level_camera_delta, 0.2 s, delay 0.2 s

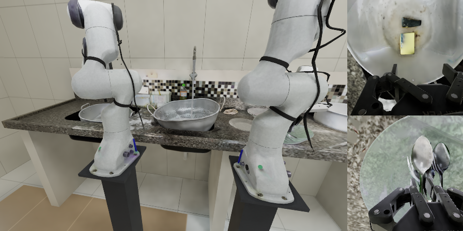R 645 387 746, 0 100 0, -98 0 -18, 25. L -510 323 1145, 2 100 4, 37 -5 93, 88. Camera 628, 0 37 93, 100 0 0

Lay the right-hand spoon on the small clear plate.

R496505498499500500500 L500501500500500500500
